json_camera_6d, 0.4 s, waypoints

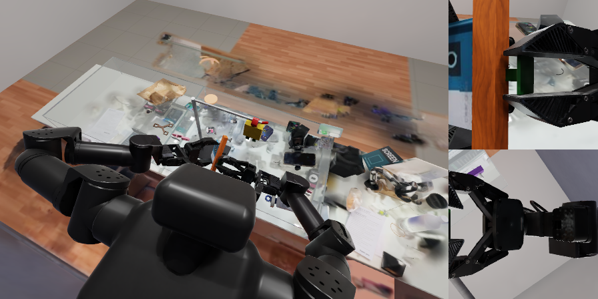R -21 55 816, -91 -40 9, 32 -83 -45, 30. L -39 11 886, 77 -5 64, -32 83 46, 94. Camera 894, 0 -51 -86
{"right": {"position": [-0.021, 0.055, 0.816], "rotation": [-0.252, 0.381, -0.890, 0.321, -0.835, -0.448], "gripper": 0.030}, "left": {"position": [-0.039, 0.011, 0.886], "rotation": [0.554, 0.555, -0.621, -0.321, 0.830, 0.456], "gripper": 0.094}}

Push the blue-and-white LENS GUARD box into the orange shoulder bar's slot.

{"right": {"position": [-0.022, 0.054, 0.819], "rotation": [-0.254, 0.379, -0.890, 0.322, -0.834, -0.447], "gripper": 0.000}, "left": {"position": [-0.038, 0.012, 0.884], "rotation": [0.553, 0.554, -0.622, -0.321, 0.831, 0.455], "gripper": 0.103}}
